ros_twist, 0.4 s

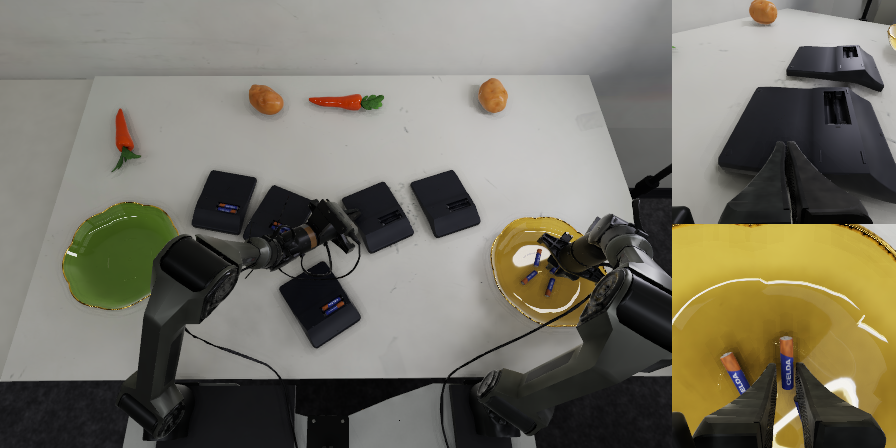R 267 -495 20, 7 -6 -100, -70 -71 0, 15. L 396 -54 27, 54 -75 -38, -81 -59 2, 0. Camera 5 -5 857, 41 -1 -91, -1 -100 0

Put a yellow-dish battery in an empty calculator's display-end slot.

right_twist: {linear: {x: 0.000, y: 0.000, z: 0.000}, angular: {x: 0.00, y: 0.00, z: 0.01}}
right_gripper: {position: 0.012}
left_twist: {linear: {x: 0.000, y: 0.000, z: -0.001}, angular: {x: -0.01, y: 0.01, z: 0.00}}
left_gripper: {position: 0.000}
